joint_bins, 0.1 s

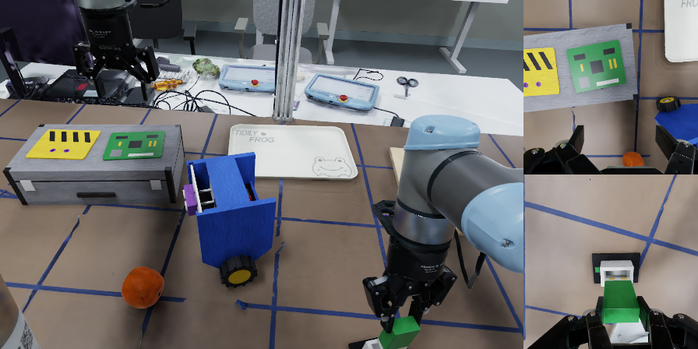R joints 101 -104 132 -104 -92 -5, 243 -196 126, -25 -7 -97, 28 -96 0, 45. L joints -81 -99 -85 -85 90 10, 576 333 297, 0 0 -100, 1 -100 0, 88. Camera -30 24 642, 76 3 -65, 7 -100 4

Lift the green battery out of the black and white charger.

132 146 117 121 129 132 14 128 128 128 128 128 128 255
